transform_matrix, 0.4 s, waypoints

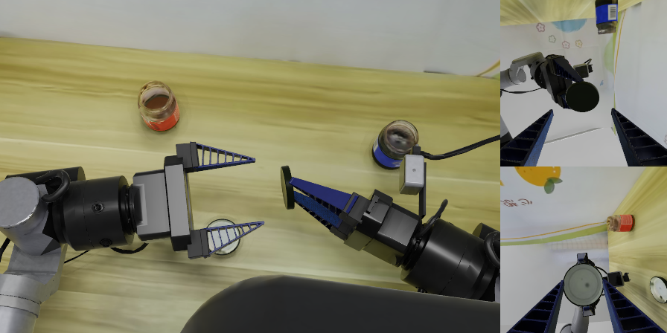R 324 -12 172, 42 91 0, 0 0 -100, 54. L 313 42 170, 25 -97 -1, 96 25 9, 79. Camera 123 22 884, 30 4 -95, 12 -99 0
right matrix: 0.907 0.002 0.422 0.324 -0.422 -0.002 0.907 -0.012 0.002 -1.000 -0.001 0.172; gripper: 0.054
left matrix: 0.082 0.964 0.253 0.313 0.028 0.252 -0.967 0.042 -0.996 0.087 -0.006 0.170; gripper: 0.079

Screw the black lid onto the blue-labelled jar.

right matrix: 0.907 0.002 0.421 0.324 -0.421 -0.003 0.907 -0.012 0.003 -1.000 -0.001 0.172; gripper: 0.042
left matrix: 0.088 0.962 0.258 0.322 0.019 0.257 -0.966 0.006 -0.996 0.090 0.004 0.171; gripper: 0.068
